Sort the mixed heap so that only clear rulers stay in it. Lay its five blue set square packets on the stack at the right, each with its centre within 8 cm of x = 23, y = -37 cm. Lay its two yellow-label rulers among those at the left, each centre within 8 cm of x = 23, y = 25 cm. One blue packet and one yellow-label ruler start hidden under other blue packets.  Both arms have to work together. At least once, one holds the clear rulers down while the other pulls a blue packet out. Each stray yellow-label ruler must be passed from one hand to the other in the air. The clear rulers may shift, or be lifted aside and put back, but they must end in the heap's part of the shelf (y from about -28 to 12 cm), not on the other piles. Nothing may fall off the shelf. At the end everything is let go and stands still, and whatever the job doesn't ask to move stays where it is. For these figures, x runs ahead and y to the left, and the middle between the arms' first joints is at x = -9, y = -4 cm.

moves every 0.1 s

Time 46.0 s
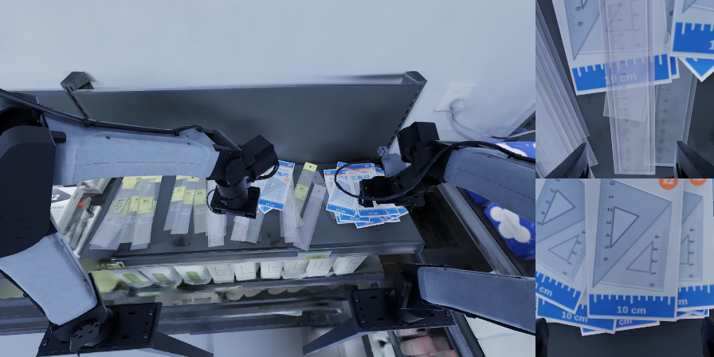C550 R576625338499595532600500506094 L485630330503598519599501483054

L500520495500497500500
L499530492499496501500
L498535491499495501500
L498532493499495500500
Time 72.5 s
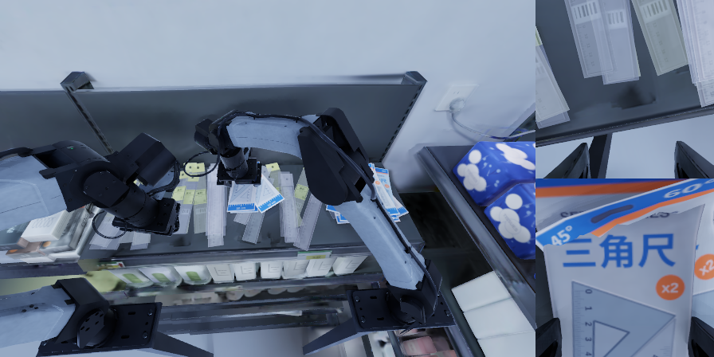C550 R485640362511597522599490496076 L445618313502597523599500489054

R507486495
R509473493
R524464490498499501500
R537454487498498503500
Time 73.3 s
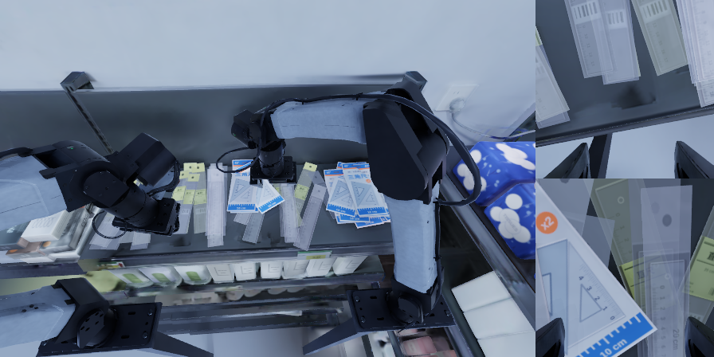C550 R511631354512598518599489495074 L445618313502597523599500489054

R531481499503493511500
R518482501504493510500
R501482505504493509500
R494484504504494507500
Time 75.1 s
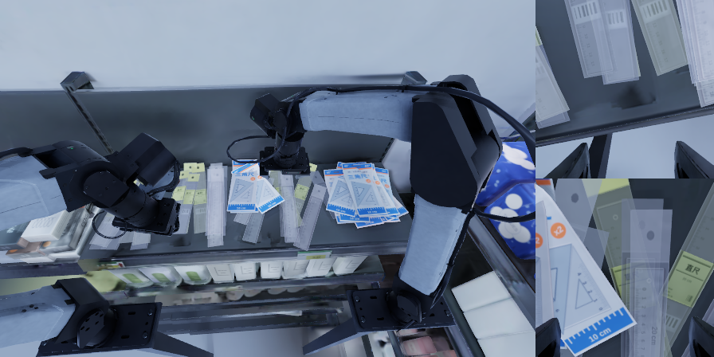C550 R509623357499597523600500503082 L445618313502597523599500489054

R434514516498503490516
R438517514498505488510
R459517509497506488508
R478516504497506488500
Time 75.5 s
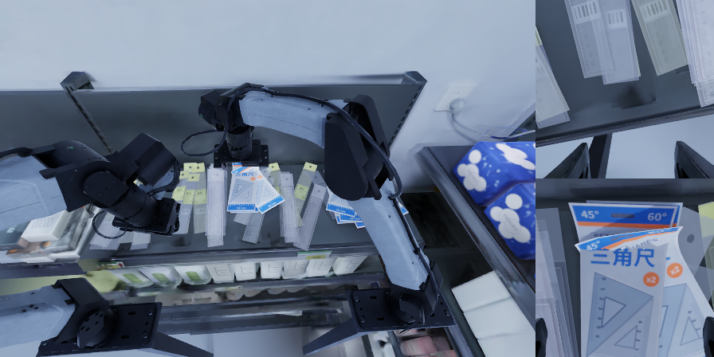C550 R484625364501597524600498504097 L445618313502597523599500489054

R501514497496506488500
R510513495497505489500
R513513494497504491500
R510513495498503492500
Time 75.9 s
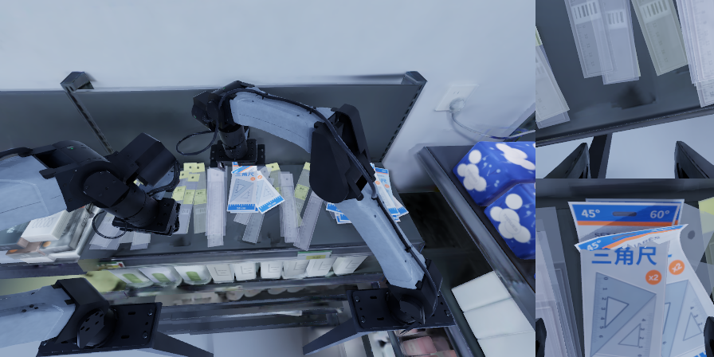C550 R484625364506597522600493502097 L445618313502597523599500489054

R507513497499502494500
R506513498499502494500
R504512499500502495500
R502509498500501497500
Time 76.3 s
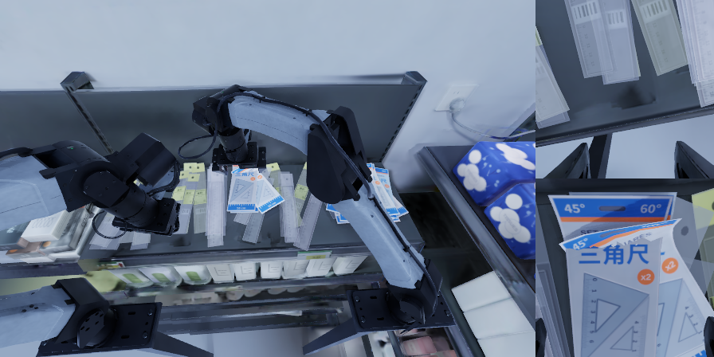C550 R485628364511597521599489500097 L445618313502597523599500489054

R500503499
hold
hold
hold
R500501501501500501500
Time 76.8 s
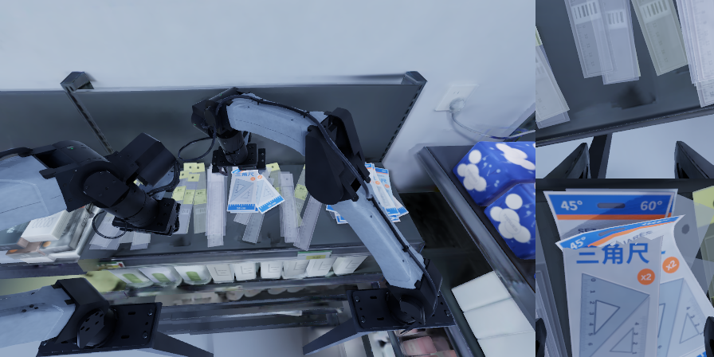C550 R485629363512597521599488500097 L445618313502597523599500489054

R500503502503500501500
R500508505507501502500
R497507508511501504500
R493505511514500506500
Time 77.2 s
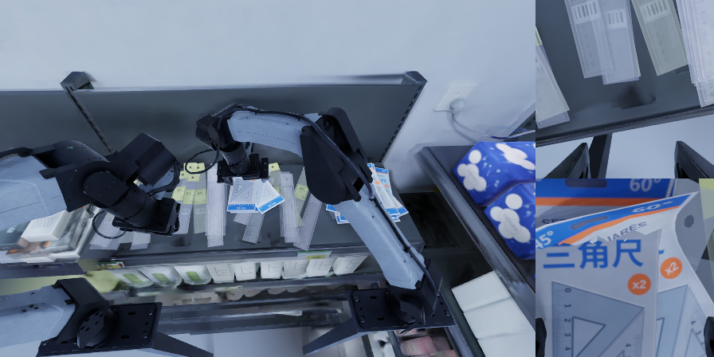C550 R488638362517596522599483499097 L445618313502597523599500489054

R488501514515500508500
R487500514513500508500
R490506513509501507500
R492508511506501505500
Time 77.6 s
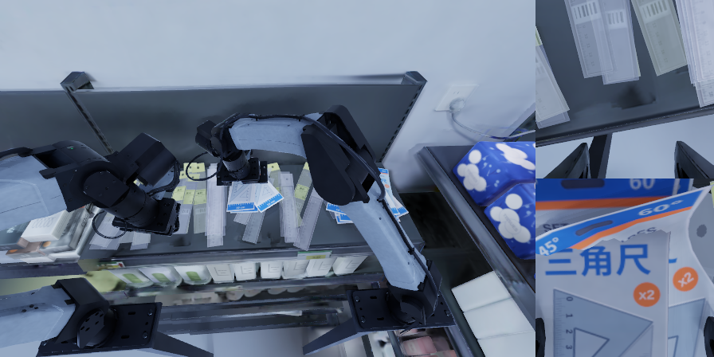C550 R487640364513594531599487499097 L445618313502597523599500489054

R494511508504501504500
R497510506503501503500
R498511505
R499511505
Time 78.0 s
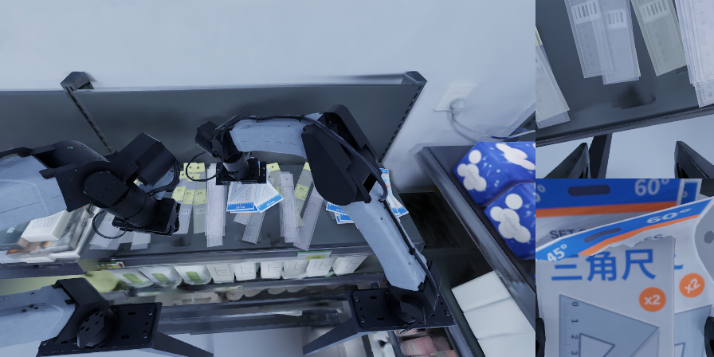C550 R486640365511594534599489498097 L445618313502597523599500489054

R499511504
R500511504
R500511503
R500510503
R500511503
R500510503
R500511503
R500510503
R500510503
R500510503
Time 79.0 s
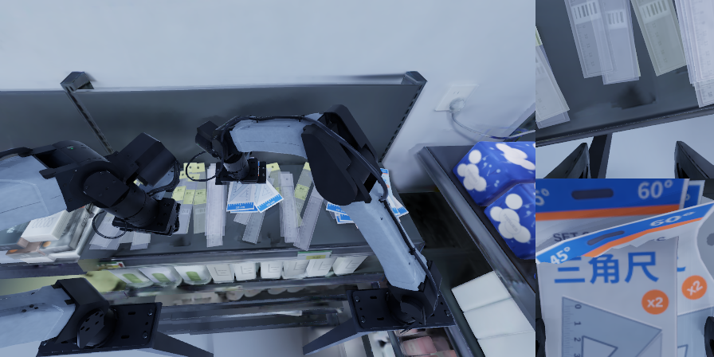C550 R485640365510593534599490498097 L445618313502597523599500489054

R500510503
R500510502
R500510502
R500510502
R500510502
R500510502
R500510502499500499500
R500509502
R500509502499500497500
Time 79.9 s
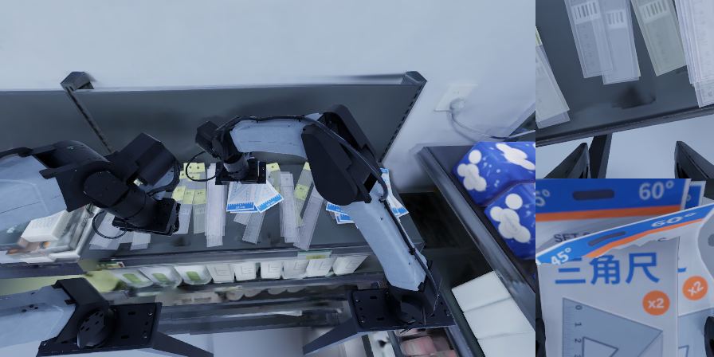C550 R485640365510593534599490498097 L445618313502597523599500489054

R500509502499500496500
R501509502499500495500
R502507501499500495500
R502505499499500496500
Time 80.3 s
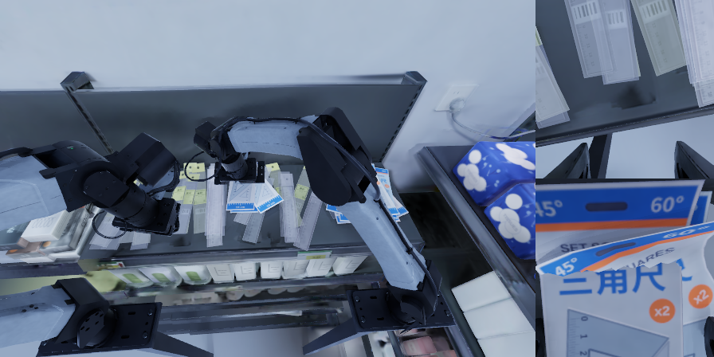C550 R484641366511593535599489498097 L445618313502597523599500489054

R503505498499500496500
R503505497498500496500
R503505497498500497500
R503506497498500497500
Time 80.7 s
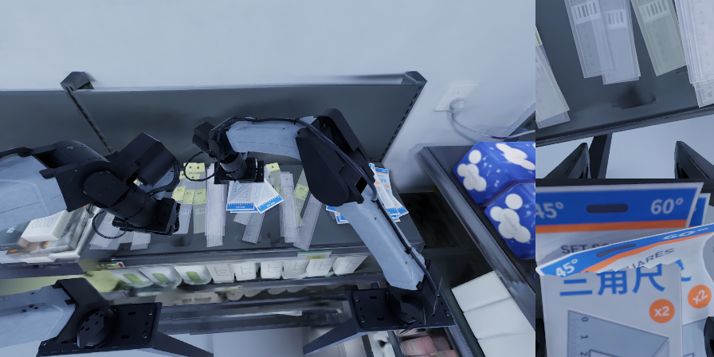C550 R484641366513593535599487497097 L445618313502597523599500489054

R503506498
R503506498
R503506498
R503506498
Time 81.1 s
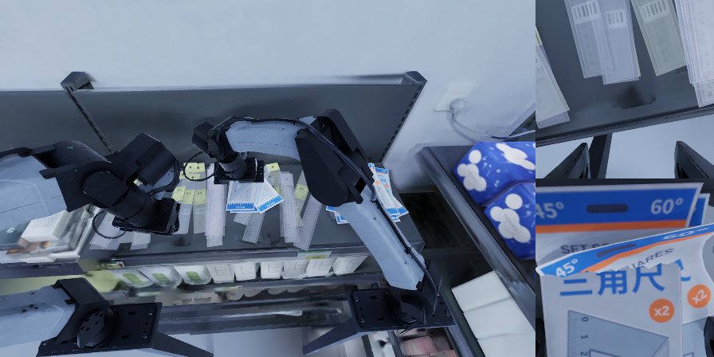C550 R484641366513593535599487497097 L445618313502597523599500489054

R503506498
R503506498
R503505498
R503505498
R503505498
R503505498
R503505498
R503505498499500500500
R503505498499499501500
R503505498
R503505498499500502500
R503505498498500502496
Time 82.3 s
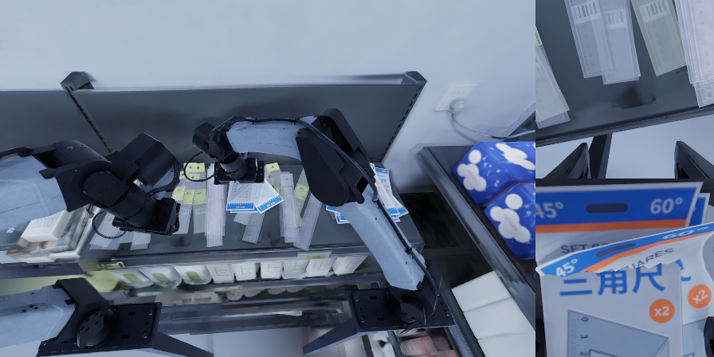C550 R484641366512593536599488497097 L445618313502597523599500489054

R503505497
R503505497498499501492
R504505496498499501494
R505505496497499500492
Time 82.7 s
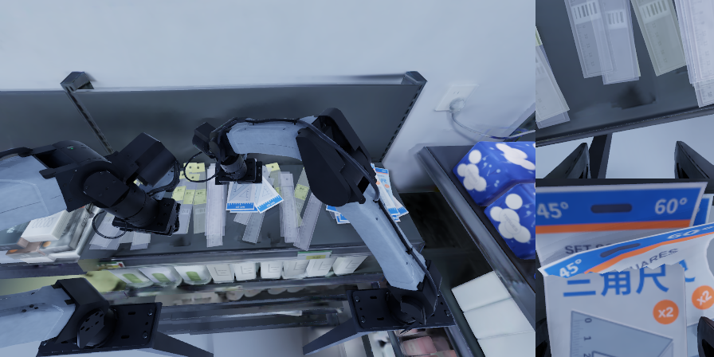C550 R484641367511592537599489497088 L445618313502597523599500489054

R505504496497499500495
R504504496497499500492
R504504495496499501494
R503504495496499501493
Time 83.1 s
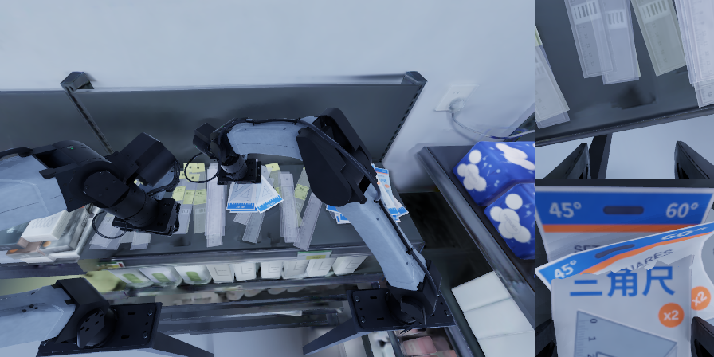C550 R484641367512592538599488497081 L445618313502597523599500489054

R503504496496500501494
R503504496496500500493
R503503496496500501493
R503503496496500501504
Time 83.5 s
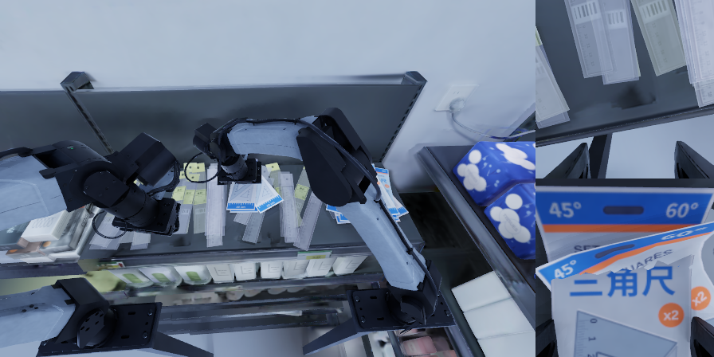C550 R484641367512592538599488497080 L445618313502597523599500489054

R503503496497500500500
R503503496497500500500
R503503496496500500500
R503503496497500501500
R503503496497500501500
R503503496497500500500
R503503496496500500500
R503503496496500500500
R503503496496500500500
R503503496496500500500
R503503496496500500500
R503503496496500500500
R503502496496500500500
R503501496496500500500
R502498495496500500500
R502495494496500500500
R503491487496500500500
R504487481496500500500
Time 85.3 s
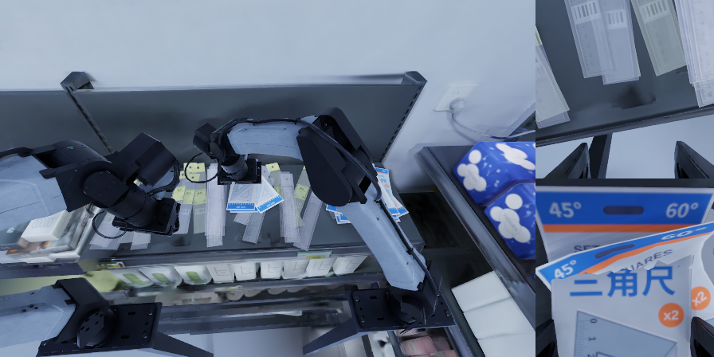C550 R485641367512592538599488497080 L445618313502597523599500489054

R509478473496499501500
R516469467496499502500
R525460468497498503500
R530452474499498506490
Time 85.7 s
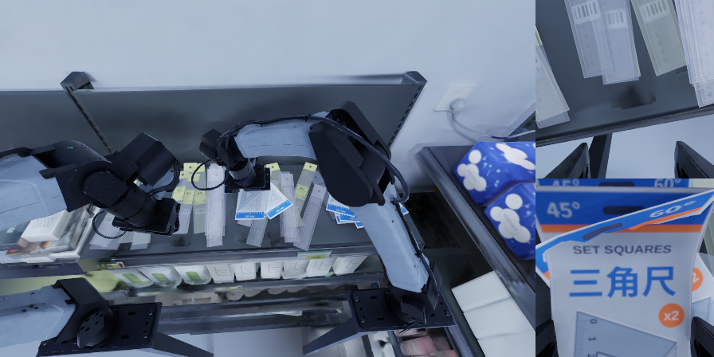C550 R493640357516594531599484499080 L445618313502597523599500489054

R538451486501498508490
R542452497504498511504
R542455508507498513500
R538459513508497514500
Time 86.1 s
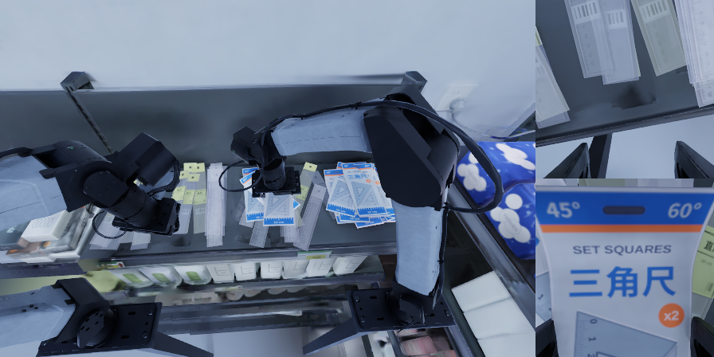C550 R513635350516596524599483499080 L445618313502597523599500489054

R521462514510495514490
R508465515510495513490
R494468516511495512504
R487469515510496510500
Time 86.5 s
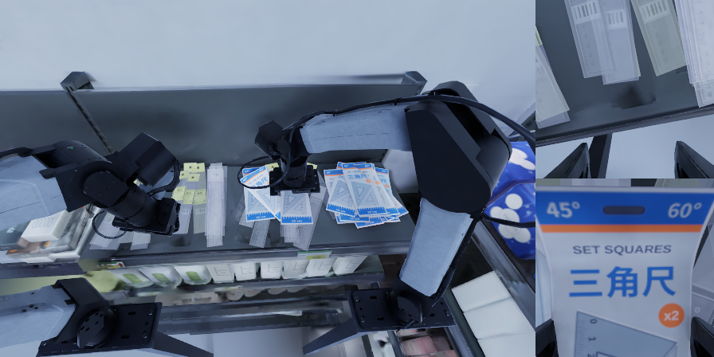C550 R522633350513596524599487501080 L445618313502597523599500489054

R485470515510497510500
R486470514510498509490
R486469515510498509490
R486469514510498509504
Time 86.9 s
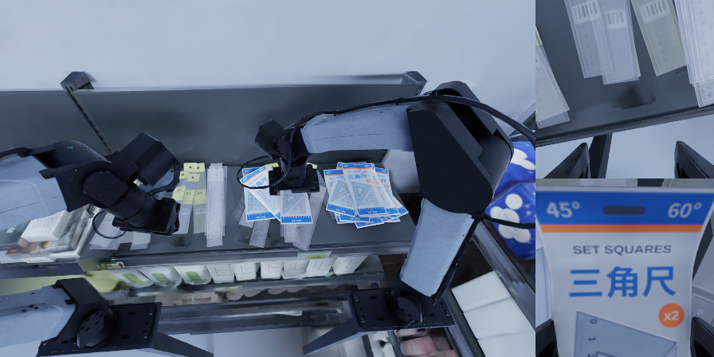C550 R521632350511596525599488502080 L445618313502597523599500489054

R488472513510499508500
R489477511508499507500
R493486508505500504490
R496494505
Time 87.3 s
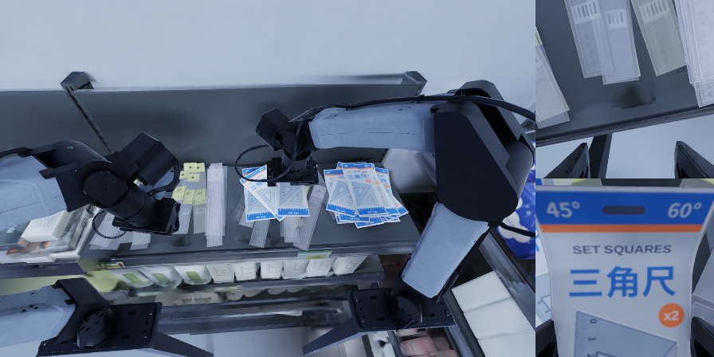C550 R518626353504595532600495502080 L445618313502597523599500489054

R499498502501500500504
hold
hold
R501501501500500499490
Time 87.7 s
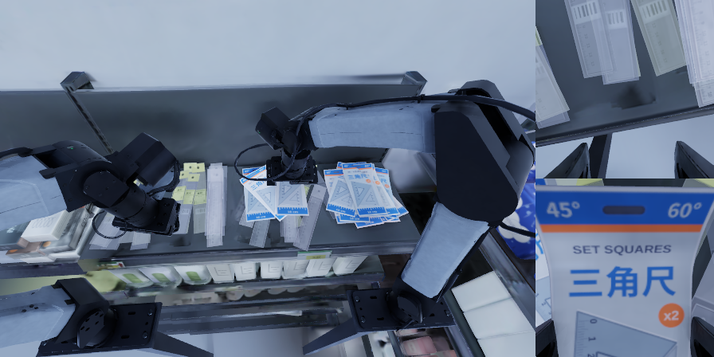C550 R518626353504595532600495502080 L445618313502597523599500489054

R511501502
R520501503500500500504
R543501506500499500500
R563502506499498501500
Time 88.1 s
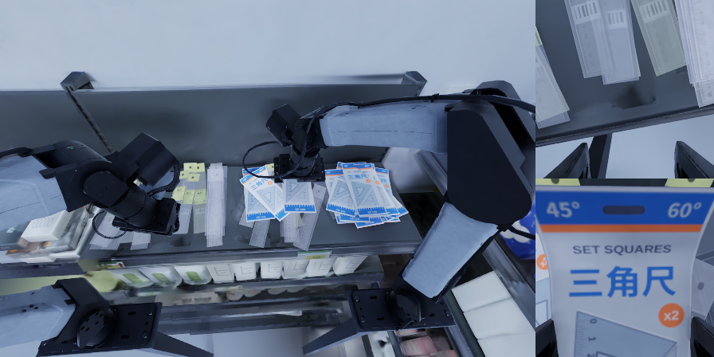C550 R526625356504594533600495501080 L445618313502597523599500489054

R576503507499496501490
R577504508499494502490
R574506508499491502504
R572508508498489502500
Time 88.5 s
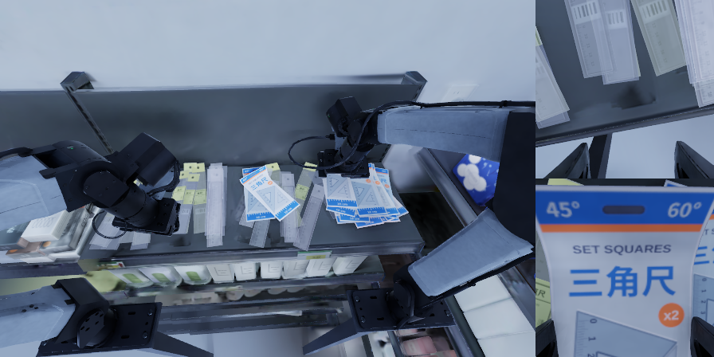C550 R555624360504594533600496497080 L445618313502597523599500489054

R563516507498488503500
R554524505498488503490
R531530501499488503490
R513535500499489503504
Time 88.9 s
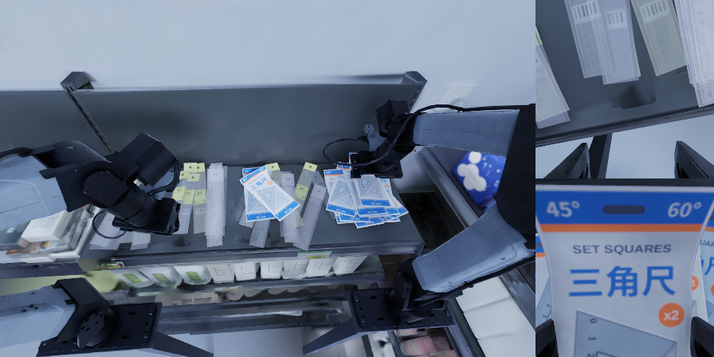C550 R575628362503594533600496501080 L445618313502597523599500489054

R498532499498490503500
R494526499498493503500
R495517499499496503515
R495513497499498503515
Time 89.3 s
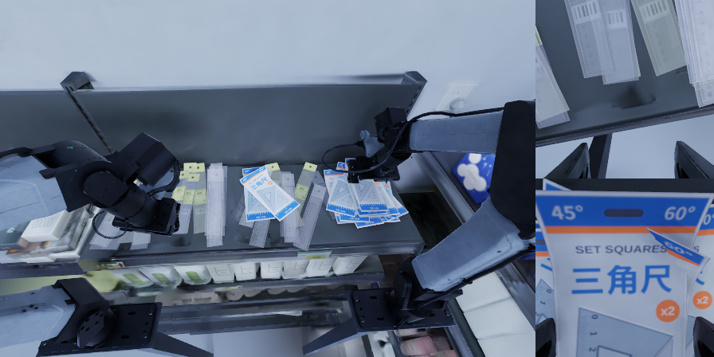C550 R575633363501594535600496507089 L445618313502597523599500489054

R496510495497498503511
R496507493496499503500
R494494492496498503500
R492481492496498503500
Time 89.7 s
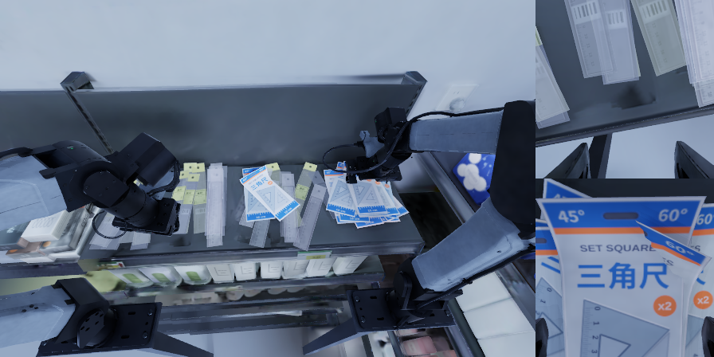C550 R575632363501594533600496508095 L445618313502597523599500489054

R474475491496494503500
R458474490496490503500
R435488483494484502500
R424500478491482501500
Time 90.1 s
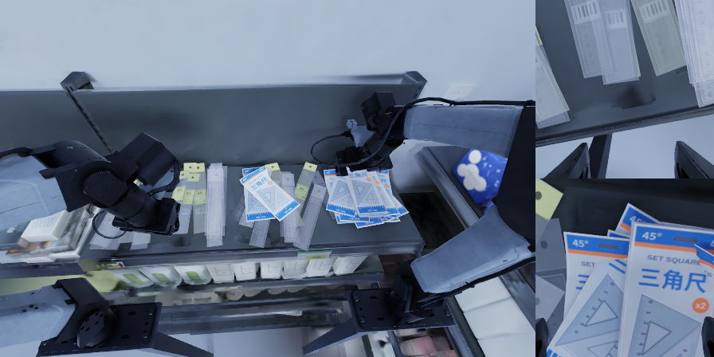C550 R561623362495594533597497523095 L445618313502597523599500489054

R420507476490482500500
R420510479491483500500
R422515481491483498500
R423518480491484497500
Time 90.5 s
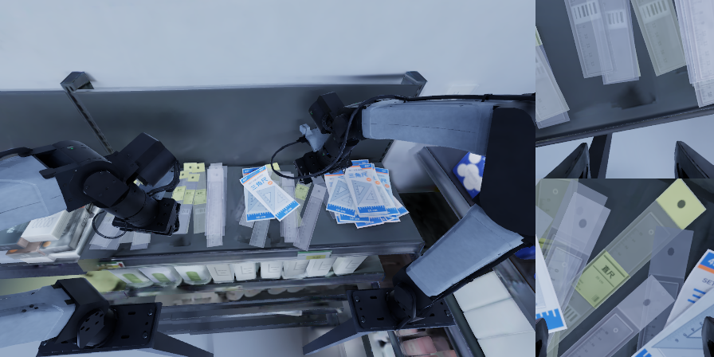C550 R532623357488596527588498547095 L445618313502597523599500489054

R426519482491484497500
R429518483492485496500
R448517485493489496500
R463516487493492496500
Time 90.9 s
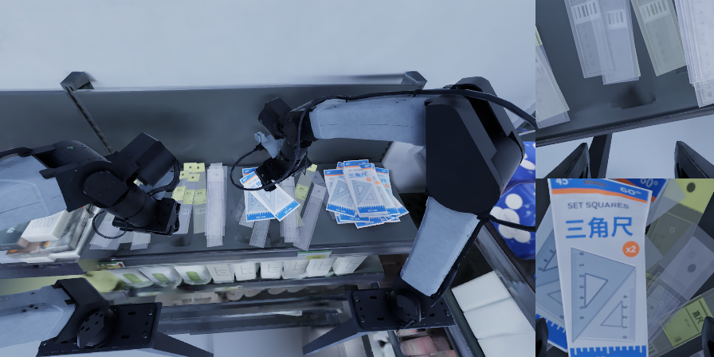C550 R508626354485597521577498563095 L445618313502597523599500489054

R486514489494497496500
R497513492494500497500
R503513492495502497500
R503513493495502497500
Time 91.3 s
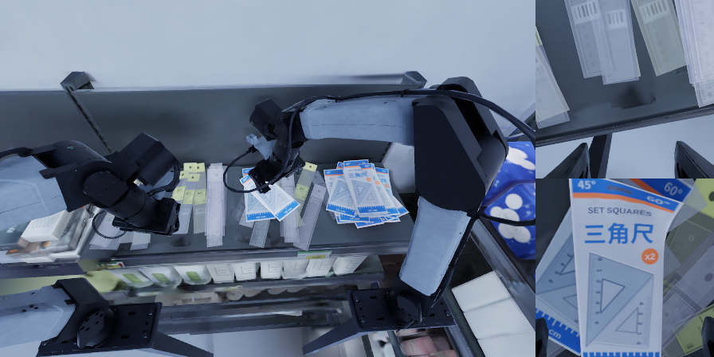C550 R506626353486597520576498565095 L445618313502597523599500489054

R503512494495502498500
R503512494495502498500
R502511495496501498500
R501508496497501499500
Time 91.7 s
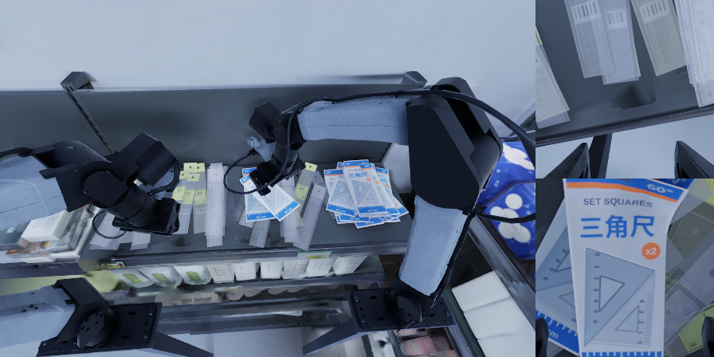C550 R507628352488598517577498564095 L445618313502597523599500489054

R500504497
R500501498
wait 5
R498503501
R495506503
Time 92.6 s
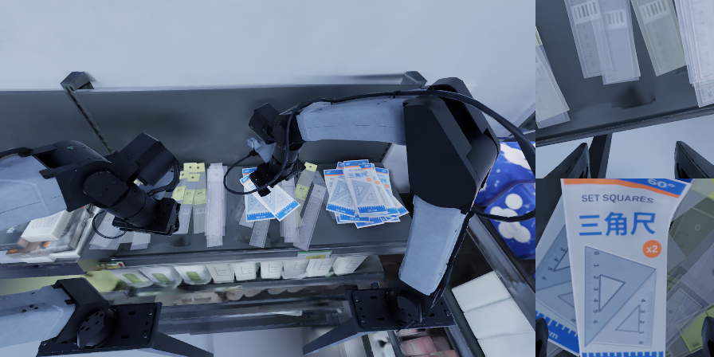C550 R507629352489598517577498564095 L445618313502597523599500489054

R491511506499498500500
R486515511
R485514512501497502500
R486511512503498503500
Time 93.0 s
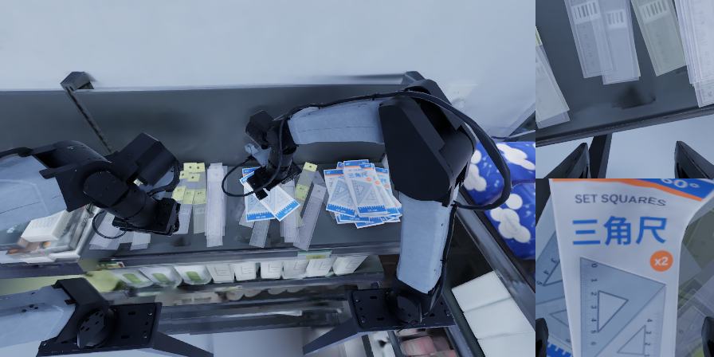C550 R505635353490599513577499564095 L445618313502597523599500489054

R490511509503498503500
R492514507503498503500
R494517504502498502500
R497519502
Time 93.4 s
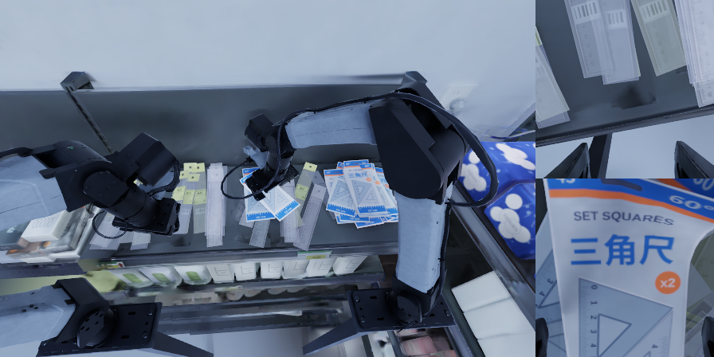C550 R504639355488598515577499564095 L445618313502597523599500489054

R497515502
R497512502
R497508502
R498507502
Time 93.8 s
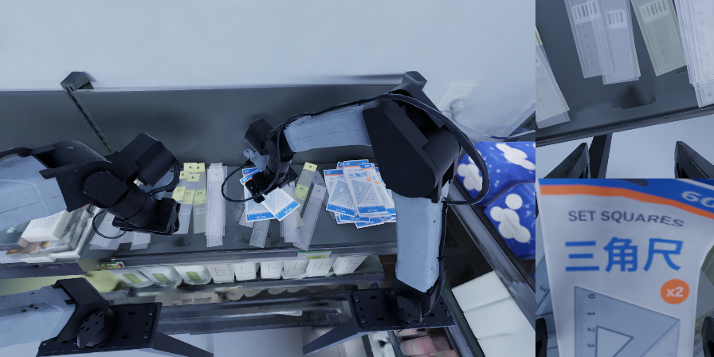C550 R503641355488598515577500564095 L445618313502597523599500489054

R498507501
R499507501
R499507501501498499490
R499507501501498499490
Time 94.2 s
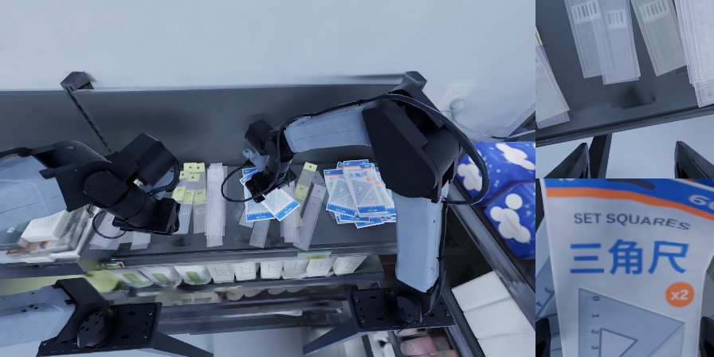C550 R502641355486598515576501564088 L445618313502597523599500489054

R500507501501498499489
R502507502501499498494
R503505501501499498491
R504502501500500498494
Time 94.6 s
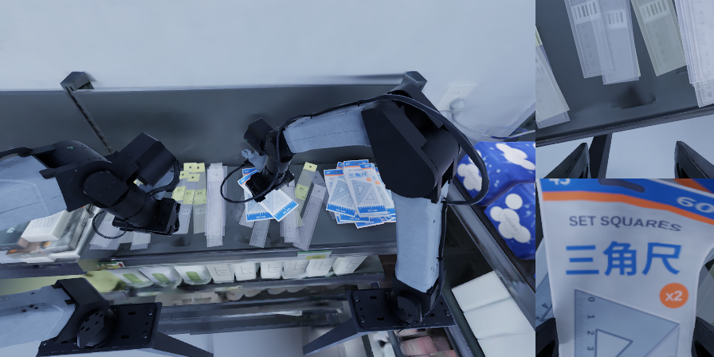C550 R502641355485598515576501565081 L445618313502597523599500489054

R504493499500501498493
R505483498500502498493
R513470496500508498490
R521457496500514498490
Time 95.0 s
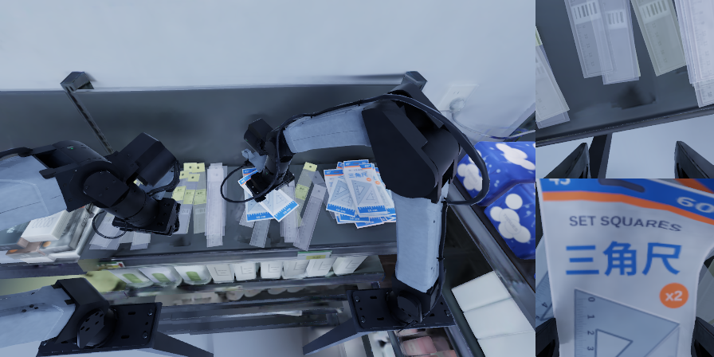C550 R503641354487598514577501564080 L445618313502597523599500489054

R535451496501521499504
R543448500503527501500
R542457502503525502500
R537470501501521500490
